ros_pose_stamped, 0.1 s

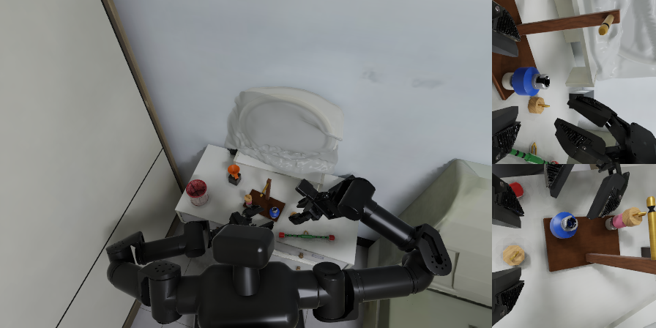R 351 -208 78, 31 43 -85, 81 -59 0, 50. L 349 -95 51, 49 -84 -25, -87 -50 0, 61. Camera -157 -5 1175, 57 0 -82, -3 -100 -2
right_pose: {position: {x: 0.3507, y: -0.2084, z: 0.0782}, orientation: {x: -0.857, y: -0.438, z: -0.242, w: 0.124}}
right_gripper: {position: 0.0502}
left_pose: {position: {x: 0.3492, y: -0.0953, z: 0.0513}, orientation: {x: 0.684, y: -0.394, z: 0.531, w: 0.306}}
left_gripper: {position: 0.0614}

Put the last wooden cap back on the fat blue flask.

right_pose: {position: {x: 0.3521, y: -0.2177, z: 0.0689}, orientation: {x: -0.856, y: -0.440, z: -0.241, w: 0.122}}
right_gripper: {position: 0.0499}
left_pose: {position: {x: 0.3499, y: -0.0950, z: 0.0509}, orientation: {x: 0.686, y: -0.393, z: 0.531, w: 0.304}}
